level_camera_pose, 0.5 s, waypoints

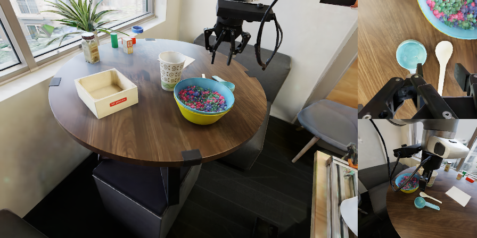R 162 275 594, 1 100 -7, -100 1 3, 49. Camera 393, 7 67 74, 99 -10 0
R540569399501600493400501503049

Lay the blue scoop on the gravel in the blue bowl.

R549588414500600501401500483049
